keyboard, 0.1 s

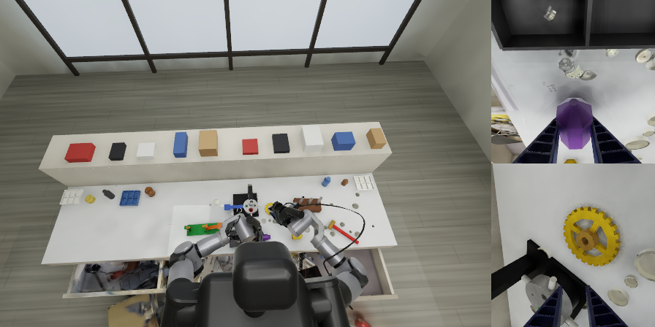R 131 1252 403, -35 80 49, 32 60 -74, 25. L 88 1300 267, 34 94 3, -8 0 100, 31. Camera 1317, 0 87 49, 100 0 0

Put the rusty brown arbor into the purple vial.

R> a6 s1 k3 e2 j2 L> x31
